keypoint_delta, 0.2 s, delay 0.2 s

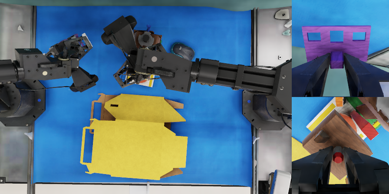R -16 570 103, -7 99 13, 82 -2 58, 12. L -265 632 195, -27 80 53, -89 0 -46, 15. Camera 722, 0 100 2, 100 0 0

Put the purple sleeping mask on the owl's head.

R509490501501498505481500492 L501499500515500507488500493
